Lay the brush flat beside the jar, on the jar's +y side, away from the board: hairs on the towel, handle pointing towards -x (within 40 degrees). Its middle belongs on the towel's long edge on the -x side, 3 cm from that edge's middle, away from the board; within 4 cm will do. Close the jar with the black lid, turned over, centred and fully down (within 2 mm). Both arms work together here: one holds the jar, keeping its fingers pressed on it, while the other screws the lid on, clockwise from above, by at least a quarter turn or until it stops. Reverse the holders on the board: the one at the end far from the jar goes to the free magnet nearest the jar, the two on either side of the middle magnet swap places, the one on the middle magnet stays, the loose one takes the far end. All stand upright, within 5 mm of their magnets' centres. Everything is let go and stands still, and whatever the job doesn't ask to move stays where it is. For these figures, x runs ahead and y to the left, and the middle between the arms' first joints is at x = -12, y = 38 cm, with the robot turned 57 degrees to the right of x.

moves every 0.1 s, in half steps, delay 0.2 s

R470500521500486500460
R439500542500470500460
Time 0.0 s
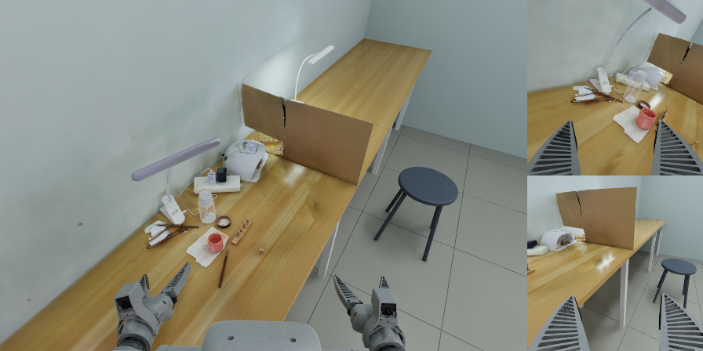C540 R570694371504536593600499496118e544657211 L437694375501534594594468510119e451656212

R411496566500454500469
R394494579500446500494
R387488589501444498500
R389486590502444497500
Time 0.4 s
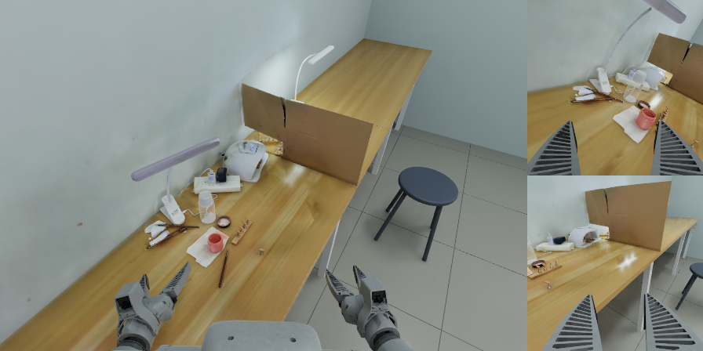C540 R553696381477537590597501525070e557672224 L437694375501534594594468510119e451656212

R391486591502444497500
R391488594502444497500
R388492594500448493500
R392492597498454489500
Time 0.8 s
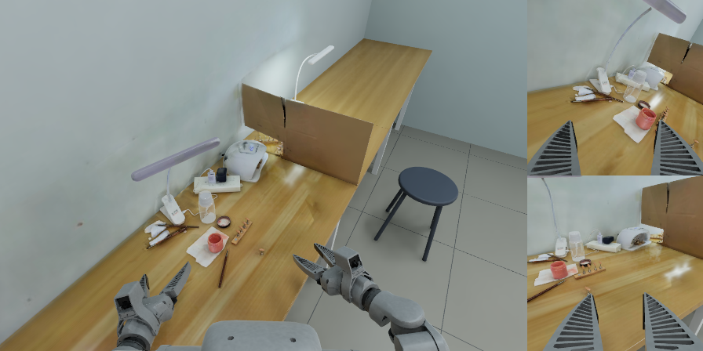C540 R528696397443538573579502561070e576690258 L437694375501534594594468510119e451656212

R395494599494460487500
R399494604494466484500
R402494603493476481500
R406492604493482478500
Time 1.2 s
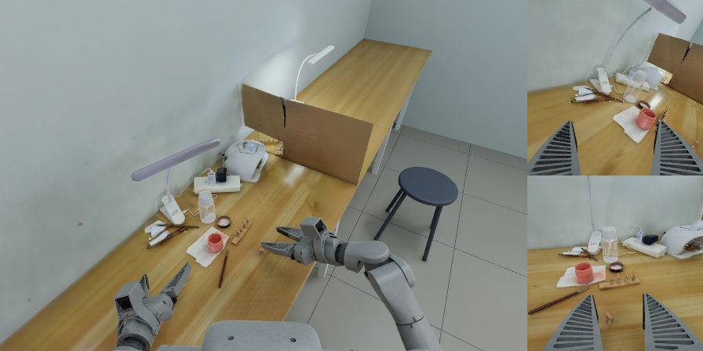C540 R503700412427547549556502583070e584689297 L437694375501534594594468510119e451656212

R413492594491488477500
R421490589491494477500
R430490571491498480500
R437490559493500481500
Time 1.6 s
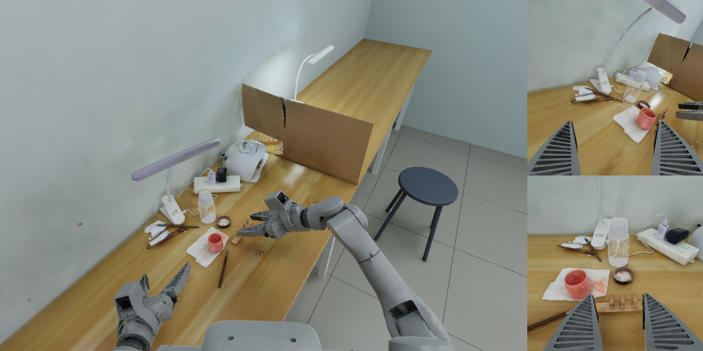C540 R485704428431563537548501588070e575679328 L437694375501534594594468510119e451656212

R449496545494500484500
R455496540494500487500
R469498530497502491500
R477496521497502493500
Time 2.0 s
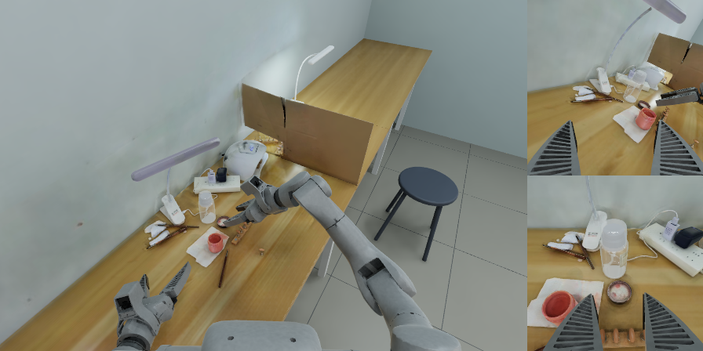C540 R474705437439572533548501588070e563668343 L437694375501534594594468510119e451656212

R489500510e491478518
R497498505e502486511
R506498506
R502500504
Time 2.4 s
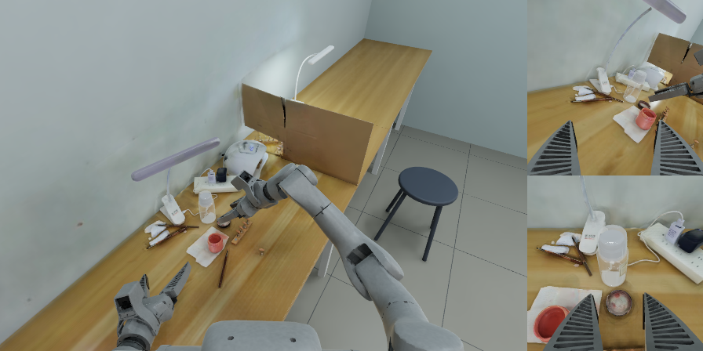C540 R471705440441574532549501587070e558663347 L437694375501534594594468510119e451656212

hold
hold
hold
hold
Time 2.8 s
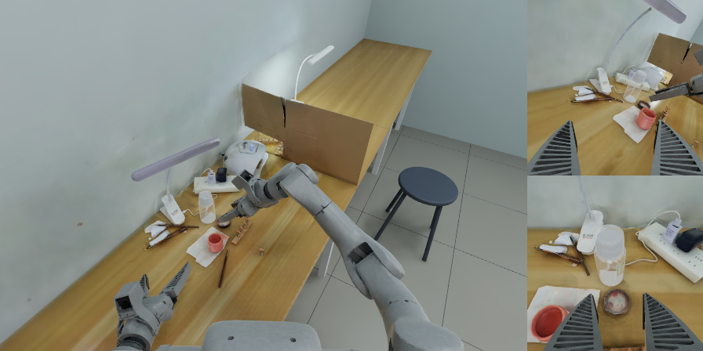C540 R471705440442574532549500587070e557662348 L437694375501534594594468510119e451656212

hold
R493516503497500491500
R488534504492500483500
R485534509491500485500
R483532511493500488500
R483528511499500494500
R486522507
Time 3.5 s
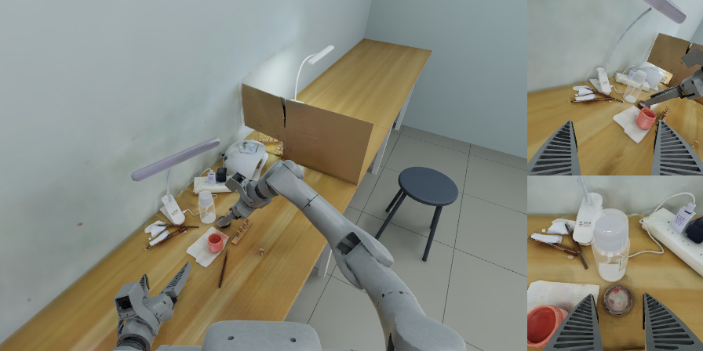C540 R469713441450582528549500587070e552658350 L437694375501534594594468510119e451656212

R492520505
R494522501
R496514499
R499510497
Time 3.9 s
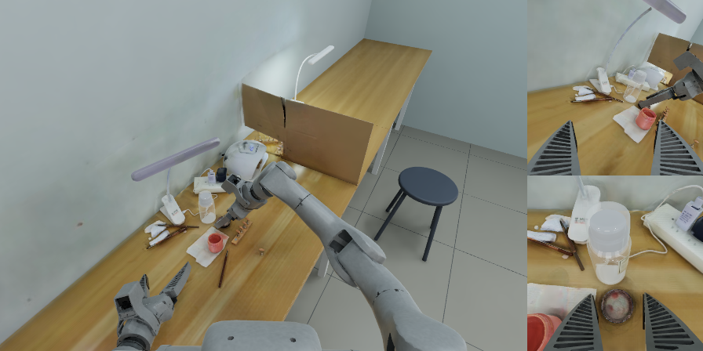C540 R467716443450582528549500587070e548657350 L437694375501534594594468510119e451656212

R501506498
R501506498
R501504498
R501504498
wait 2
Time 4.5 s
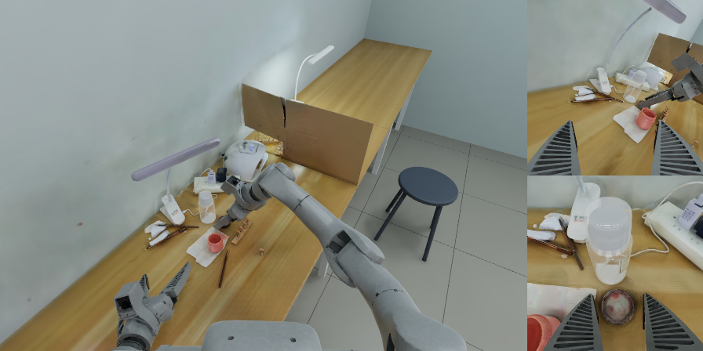C540 R466717442450582528549500587070e548657350 L437694375501534594594468510119e451656212

hold
hold
R500500500498500499470
R500500500498500499470
R501498503500500500486
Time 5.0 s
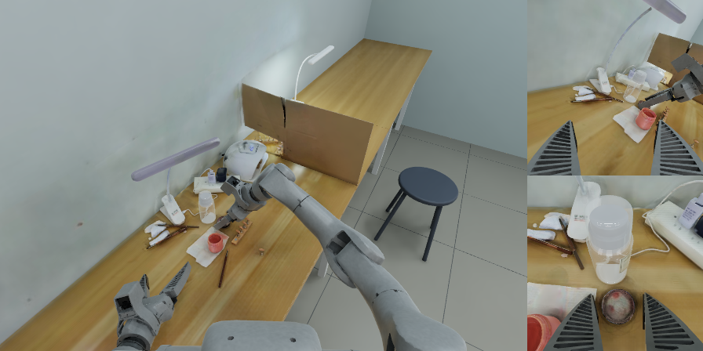C540 R466717442450582528548500587053e548657350 L437694375501534594594468510119e451656212

R502498501500500500493
R500498500500500500493
R500498500500500500493
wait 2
R507472497 L531490515503516502460
R512446493 L560480532506532506460
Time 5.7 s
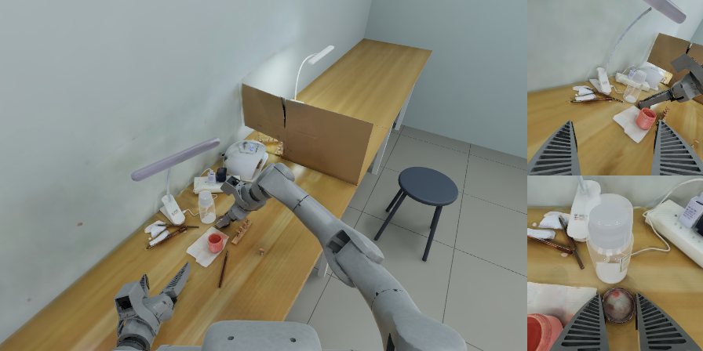C540 R466717442450582528548500587047e548656350 L437694375501534594594468510119e448658213

R523420491497502505490 L580472542507540507476e396562542
R531406489495504508490 L585466546509542508500e386568557
R552416486484510525490 L585468546509544508500
R564432479472516539490 L585468546509544508500
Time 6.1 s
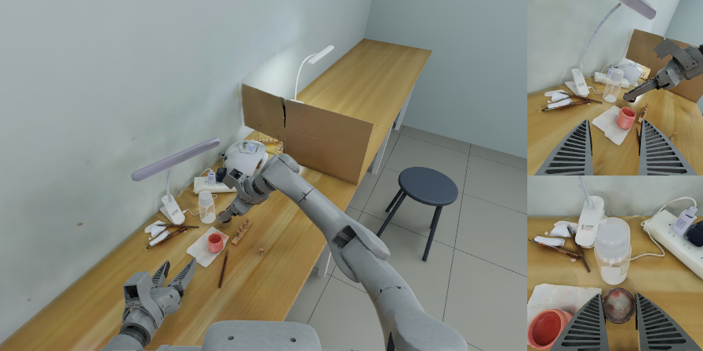C540 R470704440448582526549503587047e553654352 L450690382523531592595473486074e436666220

R577468476463520545490 L584466547509542508500
R572484473461518549490 L581466548511542509500
R574490474459518548490 L579466547511542509500
R573488476459520548490 L578466546511542509500
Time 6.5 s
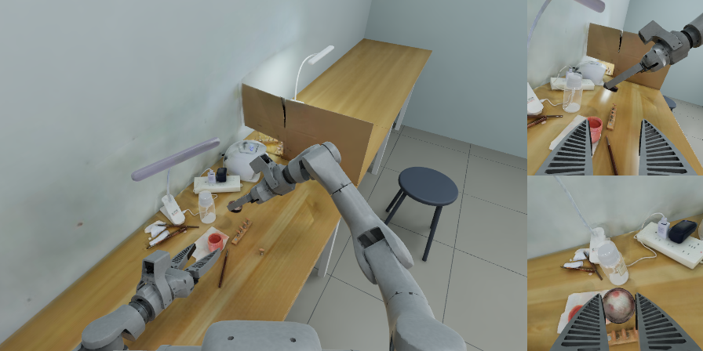C540 R482691436427566517551538577047e564656351 L467685390548528583588479457074e418679239

R573486476460520550490e557530468 L579466547509542508500
R573492471458520549490e556532465 L579466547509542508500
R582490484462522547490 L576466547511542509500e431482653
R575488477461520549490 L574466548511542509500e439466652
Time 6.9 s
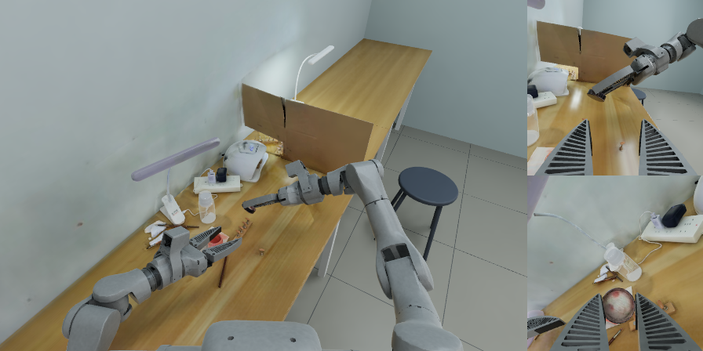C540 R495685431409539513539573556047e574661346 L484680398569527567572485432074e404683266

R571488472458518549490 L571462549511540509500
R576490478457520548490 L570458550511540509500
R580490483459520548490 L567458548512538508500
R578498479459520545490 L557458552512534508500
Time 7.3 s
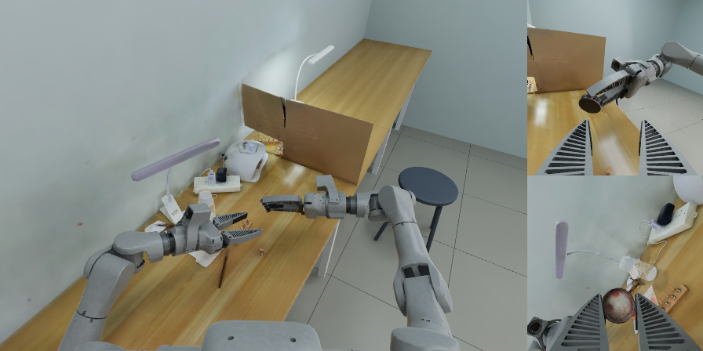C540 R509677426402508518513595529047e583667338 L501676405585528544548492413074e395676295

R569500478463518543490 L547464545510528507500
R565504478466516538490 L536466540511522505500
R546510480473512527490 L521474526508512503500
R534512484478508519490 L510482518504506501500
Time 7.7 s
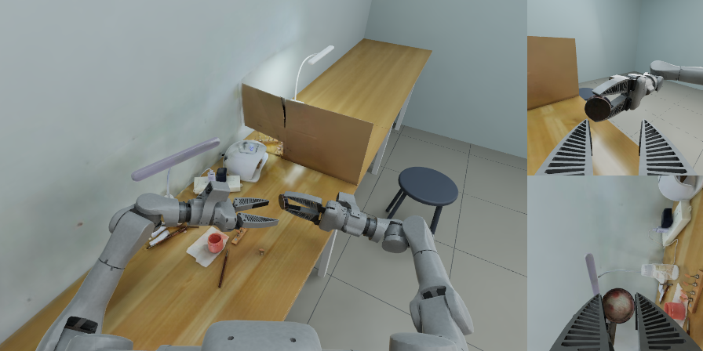C540 R522672423407482531483598506047e590672328 L512671412592530526528498404074e394668317

R521508490487504513490e522506469 L507492507
R512510493491502506490 L507494507502504501500
R515500503496504502490 L508496505
R510500499498504503490 L507494507502504501500
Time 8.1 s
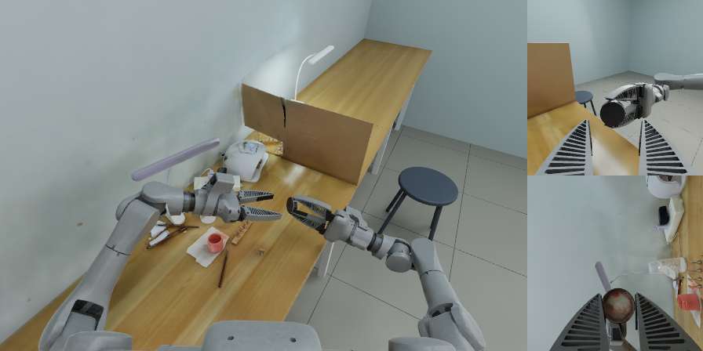C540 R526673421410476536473596496047e594676321 L513669414592530524525500403074e396665323

R510502499497504505490 L508496505502506501500
R510502499497502505490e527490484 L510494507
R508502503e527488489 L506494506
R513494509 L503496502
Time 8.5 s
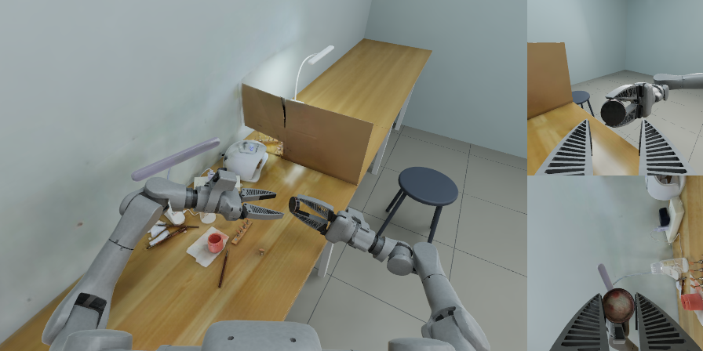C540 R527674419411474537469595493047e596676319 L515668415593530521522501402074e396663325

R506492506
hold
hold
hold
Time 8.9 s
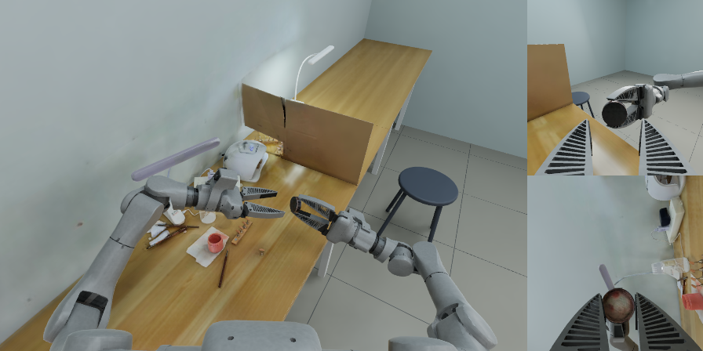C540 R528672420411474538470595495047e598674318 L515668415593530521522501402074e397663326

hold
L520506506
L542512513
L550512516
L548508517
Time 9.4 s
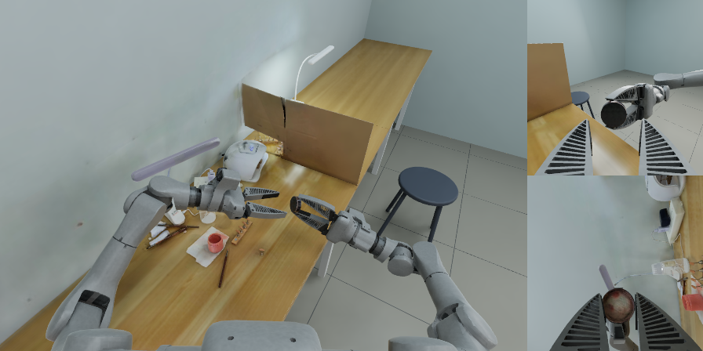C540 R528673421411474538470595495047e598674318 L519670416593531521522501402074e399664328

L537506512
L526502507
L513500506501500498486
L505498503501502498486
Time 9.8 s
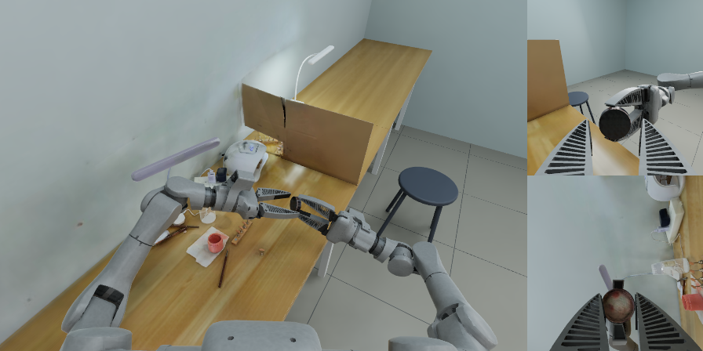C540 R528673421411474538470595495047e598674318 L527672418593531521522501402074e403665332

L501498503502500501493
hold
hold
hold
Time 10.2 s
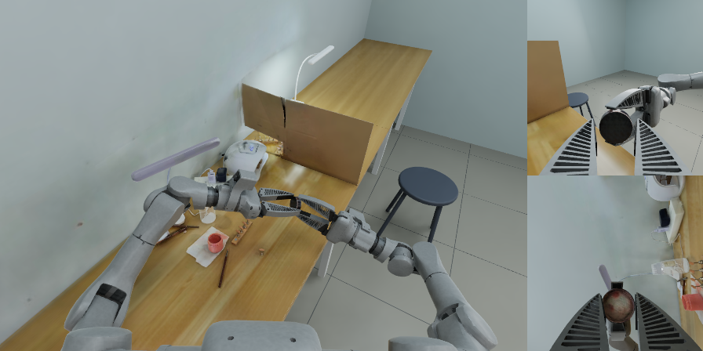C540 R528673421411474538470595495047e598674318 L528671419593530521522501402059e404665332

L498500499500500500480
L498500499500500500479
L500500500500500500490
L500500500500500500491
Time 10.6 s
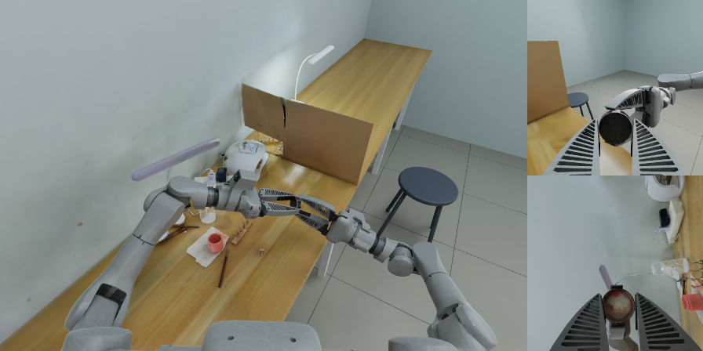C540 R528673421411474538470595495047e598674318 L528671418593530521522501402048e404665332

L500500500500500500491
L500500500500500500491
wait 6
R502500501500500500523
R502500501500500500523
R500500500500500500517
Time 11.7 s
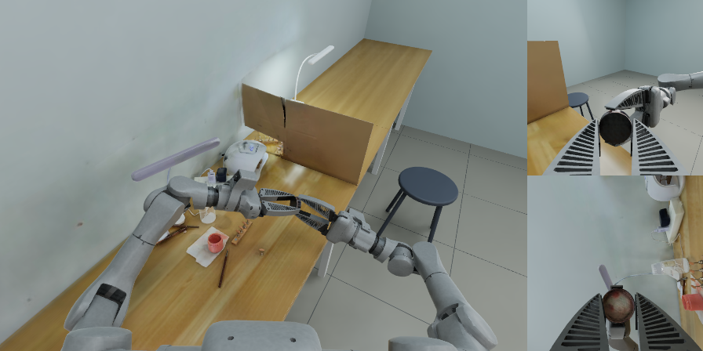C540 R528673421411474538470595495052e598674318 L528671418593530521522501402048e404665332

hold
hold
hold
hold
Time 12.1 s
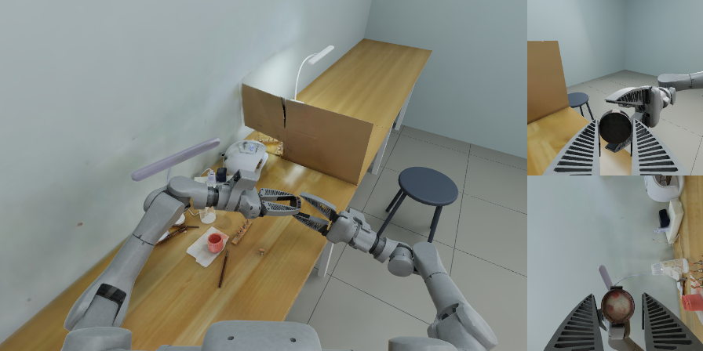C540 R528673421411474538470595495068e598674318 L528671418593530521522501402048e403664332

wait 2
R517504496 L475496498499498502490
R535510494 L448492495498496503490
R543516492504504493500 L420508505492484512490
R540518490509506487500e542478475 L405528517489472521490
R518522488516510475500e559478446 L405536522486468525490
R499522490524512463500 L410536520486468525490
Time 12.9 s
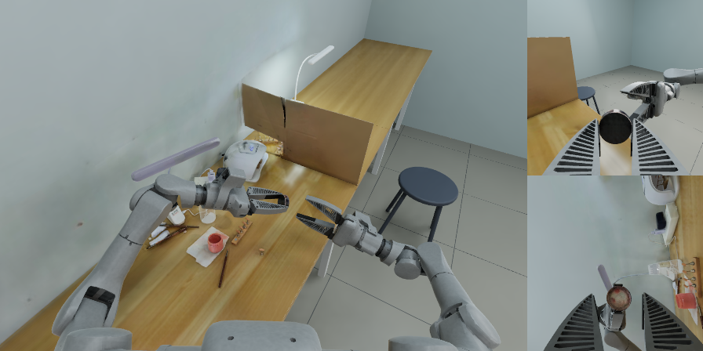C540 R534676418411477539474596497068e602672315 L513672421587539530533500406048e398662329

R483526486526514460500 L425530513487474523490
R473528483525514461500 L437522505487480520490
R467528481523514460500 L453512503490484515490
R466528483525514459500 L464508500492488512490
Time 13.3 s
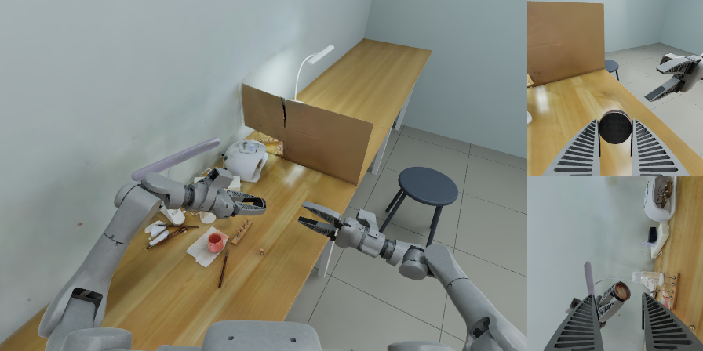C540 R531680417410493544501599517068e612668303 L497679424572556541550498414048e394659327

R464526482526512460500 L472506499493492510490e480458509
R464528479526512460500 L475506498493492510490e465434506
R459526478525512461500e508496443 L463506505494490513490
R456526476525512461500e498510448 L461506505494490513490
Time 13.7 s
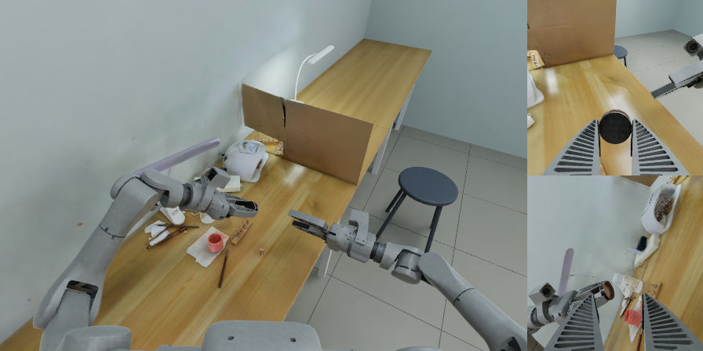C540 R524684414415509553531589533068e618664290 L493682423565563542556497417048e392652329

R446530472524512463500 L463506502491490513490
R442524472524512463500 L461506501490490515490e479416510
R438514474526514464500 L455502504492488516490
R433514471526512464500e470544476 L455498504492488516490
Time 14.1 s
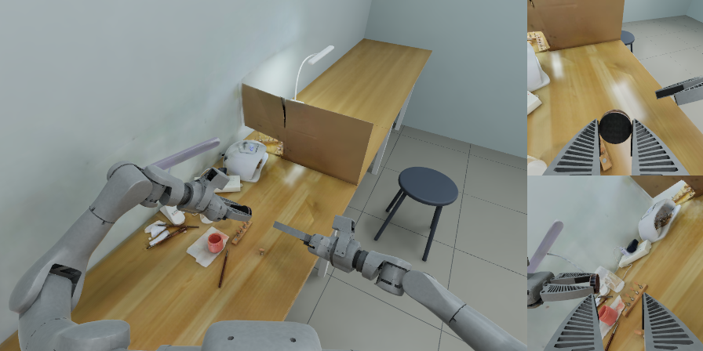C540 R515690410425523563558568544068e618665282 L487686421556572540561496421048e387638331

R420510465527512465500e453564484 L456502498489490517490e496414514
R410512463526512464500 L455496499489490517490
R403500466526510467500 L459488504490488515490
R404494471528510468500 L464494496489490517490
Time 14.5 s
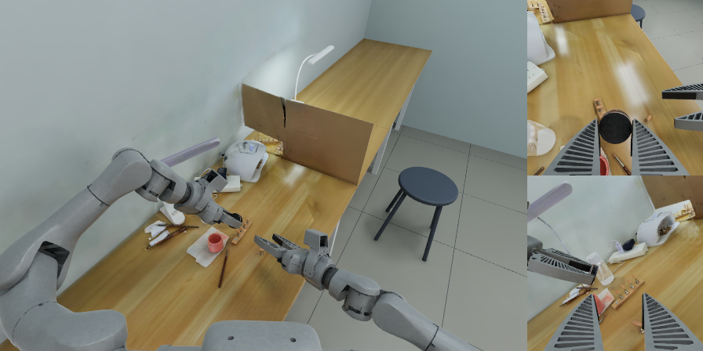C540 R500697403440531574578540547068e610674278 L479690418545582536566496425048e386623335

R406500479527510470500 L463494495489492517490
R406506487524508470500 L464492496489492517490
R421514508517508478500 L466492494487490516490
R431520525514506483500e400542511 L469492492486492517490
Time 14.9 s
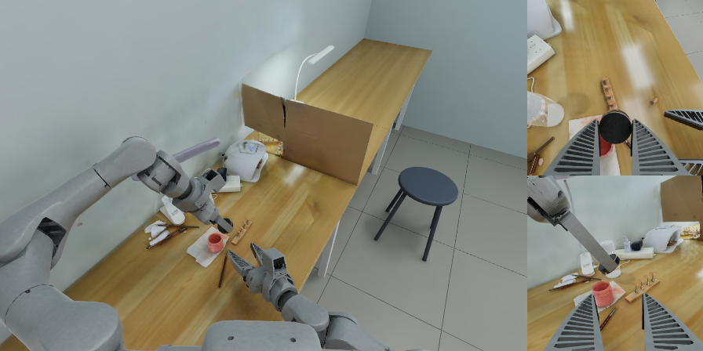C540 R482700396453530583588511546068e593688279 L471694414532591528571496430048e390609339

R450522537509504489500e422528506 L466496490485492519490
R458530532503502495500 L466494490487490520490
R474522533 L469494492488492518490
R480514530 L472498491486494517490e553438521
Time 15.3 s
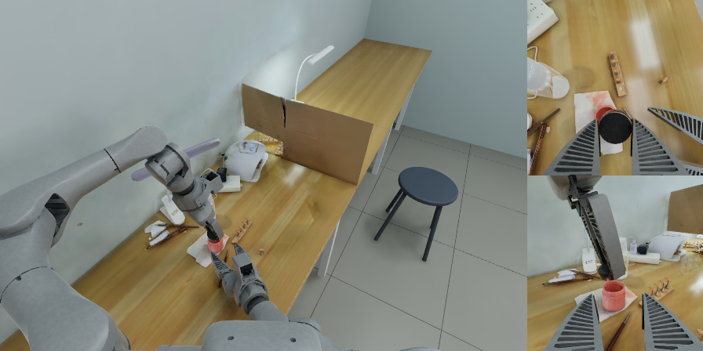C540 R471706402458528586590500544068e578695282 L464696409517597517576498436048e397597344

R488508526 L486494496491496511490
R490506520 L496488502497498505490
R495500511e487502498 L501494498
R497498505e492502495 L503496499e507486500
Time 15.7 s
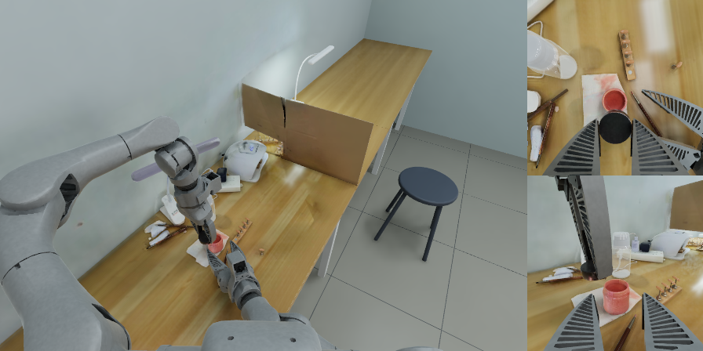C540 R469709406458528586590500543068e573696284 L459697408508599510579500438048e404589347

R502502504 L504498498
R505504503 L504496505
R505502503 L503498502
R505502503
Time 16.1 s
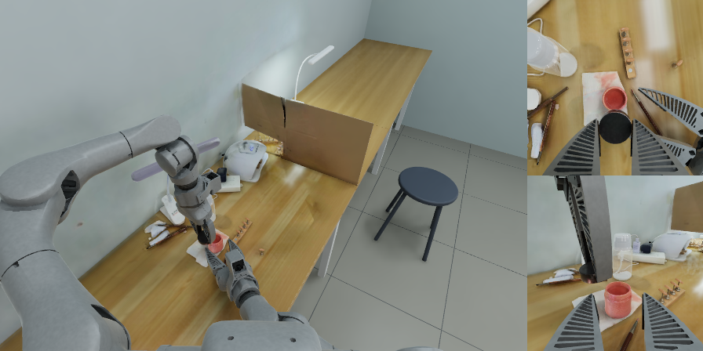C540 R468708406458528586590500544068e572696284 L459697407508599510579500438048e405587347

R503502502
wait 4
R494512513
R486522525
R480520537
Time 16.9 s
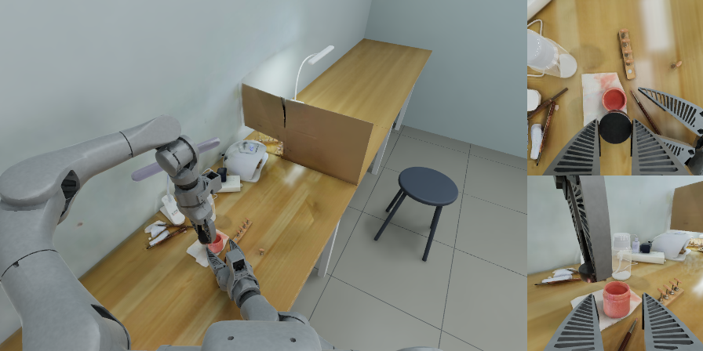C540 R468710407458529586590500544068e571696285 L459697407508599510579500438048e405587347

R477520540
R475516534
R477512528
R481506521
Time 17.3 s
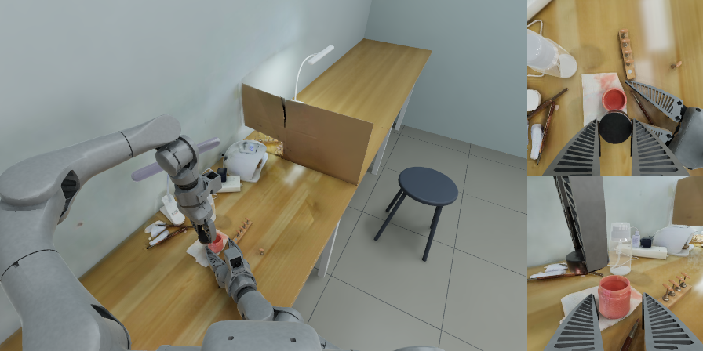C540 R465716415459529586590500543068e568697288 L459697408508599510579500438048e405587347

R486502515
R488496507502498501492
R490496501502498501492
R492496497500498500494
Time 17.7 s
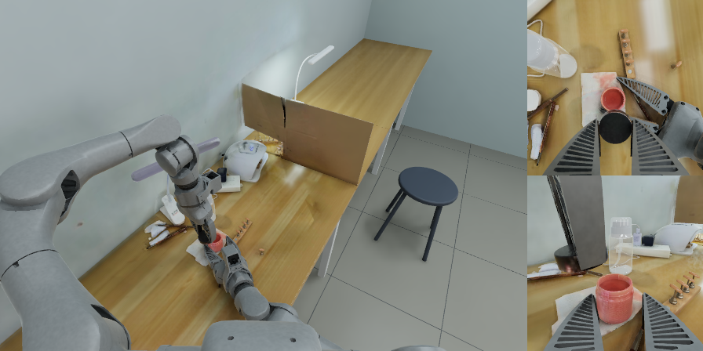C540 R464717418459528587590500543065e565697290 L459697408508599510579500438048e405587347

R492496497
R492496497
R494496498
R495498497501500503478
